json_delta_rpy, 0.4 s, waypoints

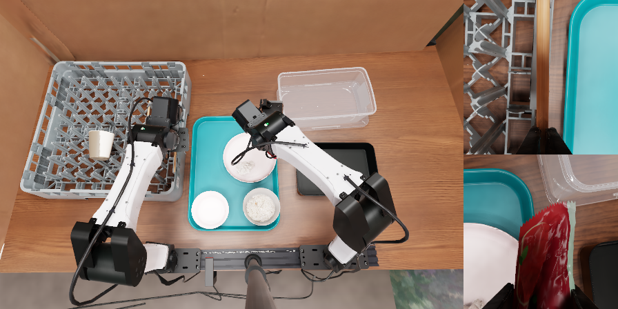R 357 -85 156, 41 -25 -88, -15 -97 21, 30. L 348 216 158, 36 5 -93, 0 -100 -5, 6. Camera 38 30 914, 32 2 -95, -3 -100 -3

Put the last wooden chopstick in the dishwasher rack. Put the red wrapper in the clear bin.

{"right": {"position": {"x": 95.1, "y": -116.2, "z": 41.0}, "rotation": {"roll": 9.3, "pitch": -3.3, "yaw": -16.4}, "grip": 0.08}, "left": {"position": {"x": 87.3, "y": 84.7, "z": -24.0}, "rotation": {"roll": -3.5, "pitch": 6.4, "yaw": -2.3}, "grip": 0.02}}
